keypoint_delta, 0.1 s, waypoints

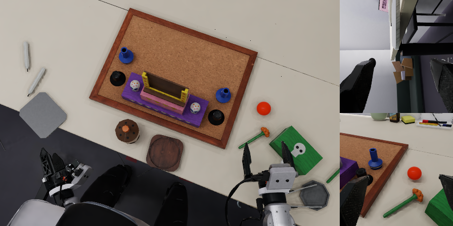R 223 730 85, -4 21 98, 100 0 4, 81. L -325 847 78, -42 10 90, 9 99 -7, 62. Camera 849, 0 97 22, 100 0 0

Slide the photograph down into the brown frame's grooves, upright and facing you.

R501501500495500500504500501 L505510511492478504504486496
